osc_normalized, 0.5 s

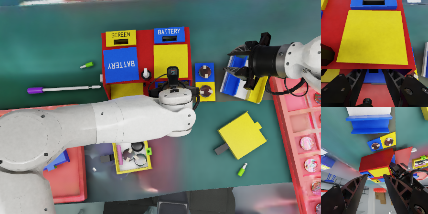R 494 -151 193, 23 62 -75, -94 34 0, 41. L 448 2 66, 44 1 -90, 5 -100 1, 36. Camera 301 -1 868, 9 5 -99, 0 -100 -5

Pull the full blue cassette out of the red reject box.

[0.000, 0.000, 0.000, 0.000, 0.000, 0.000, -0.01, 0.018, 0.001, -0.039, 0.009, 0.000, -0.005, 0.85]
